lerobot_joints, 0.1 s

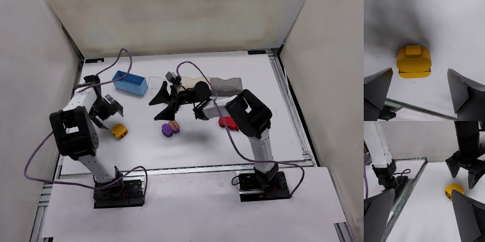R joints 40 121 66 78 -62 35, 263 128 221, -25 95 18, 93 29 -22, 85. L joints 10 101 69 -51 0 -33, 310 343 73, 14 3 -99, 69 -72 8, 85. Camera -191 27 936, 48 -1 -88, -5 -100 -2
{"right_j1.pos": 39.8, "right_j2.pos": 120.8, "right_j3.pos": 66.4, "right_j4.pos": 77.9, "right_j5.pos": -62.5, "right_j6.pos": 34.9, "right_grip.pos": 100, "left_j1.pos": 10.4, "left_j2.pos": 100.6, "left_j3.pos": 69.2, "left_j4.pos": -51.0, "left_j5.pos": -0.1, "left_j6.pos": -33.4, "left_grip.pos": 100}

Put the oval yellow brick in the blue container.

{"right_j1.pos": 39.8, "right_j2.pos": 120.8, "right_j3.pos": 66.4, "right_j4.pos": 77.9, "right_j5.pos": -62.5, "right_j6.pos": 34.9, "right_grip.pos": 100, "left_j1.pos": 10.3, "left_j2.pos": 103.7, "left_j3.pos": 67.7, "left_j4.pos": -49.8, "left_j5.pos": -0.7, "left_j6.pos": -33.1, "left_grip.pos": 100}
